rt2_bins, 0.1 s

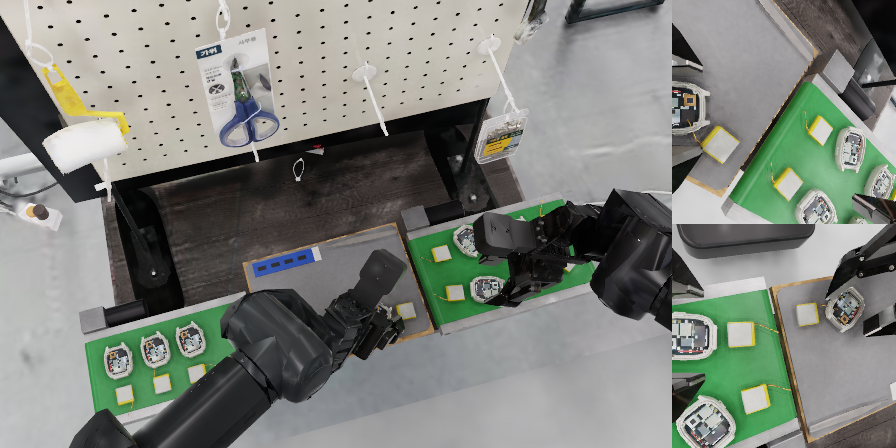R 468 -266 165, 8 41 -91, 98 -19 0, 57. L 473 -86 135, 36 -45 -82, -78 -63 0, 57. Camera 161 56 1198, 40 -10 -91, -25 -97 0

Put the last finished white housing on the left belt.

0 128 128 128 128 128 128 118 128 128 127 128 128 128 119
